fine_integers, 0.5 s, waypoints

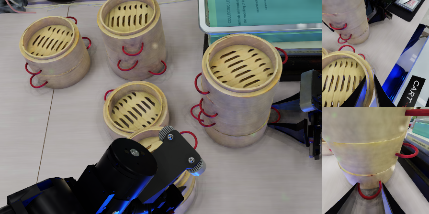R 386 -150 23, 18 94 -28, 98 -19 -2, 41. L 210 38 119, 40 -52 -75, -78 -62 1, 15. Camera 1 0 725, 50 10 -86, 3 -100 -9
38625,-15017,2349,-15815,-12884,-11626,4135,20954,3803,11875,24157,-11622,8999,1453

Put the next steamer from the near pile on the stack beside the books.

38633,-15021,2351,-15814,-12883,-11627,3308,26108,-1751,26926,24301,-11429,9151,0
